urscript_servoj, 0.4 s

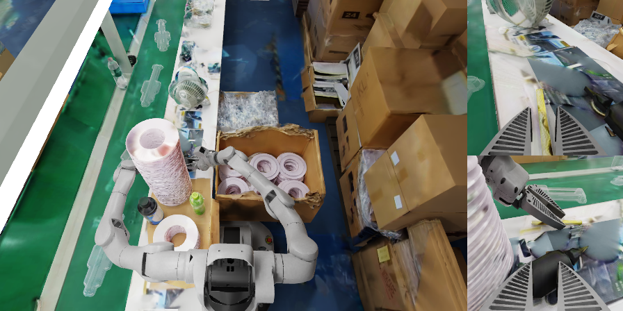R joints -19 -4 -55 -66 20 -41 36, 600 256 36, 23 74 -64, 96 -30 0, 37. L joints 51 59 18 -82 -44 37 -27, 679 390 19, 70 -31 -64, -40 -92 1, 39. Camera -122 -3 1321, 52 0 -86, 2 -100 1
servoj([-0.3376, -0.0671, -0.9644, -1.1513, 0.3452, -0.7142, 0.6202]) # right
rq_move(177) # right
servoj([0.8884, 1.0366, 0.3076, -1.4353, -0.7734, 0.6400, -0.4737]) # left
rq_move(172) # left

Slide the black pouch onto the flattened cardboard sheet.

servoj([-0.3397, -0.0668, -0.9687, -1.1508, 0.3449, -0.7247, 0.6201]) # right
rq_move(178) # right
servoj([0.8881, 1.0375, 0.3079, -1.4352, -0.7720, 0.6427, -0.4782]) # left
rq_move(202) # left
